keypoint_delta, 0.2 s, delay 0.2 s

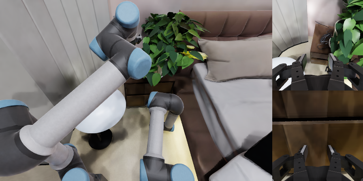R 158 1071 843, -5 32 95, 100 0 5, 42. L -42 344 642, -6 72 69, 98 -11 20, 46. Camera 1187, 0 73 68, 100 0 0

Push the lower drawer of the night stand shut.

R501493496504499500495498500 L500500500504500501496501499
